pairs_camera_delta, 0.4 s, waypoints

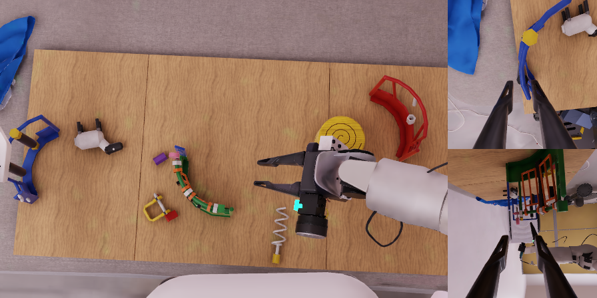R 58 37 903, -81 -1 59, -19 95 -24, 27. L -328 11 917, 5 -9 100, 99 14 -4, 20. Camera 1058, 0 -18 -98

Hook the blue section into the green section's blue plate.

R: position x=+0 y=+0 z=+0 rotation rx=+0.0 ry=+0.0 rz=+0.1 grip=+1 | L: position x=+0 y=-2 z=+20 rotation rx=-0.5 ry=-0.1 rz=-0.5 grip=-1
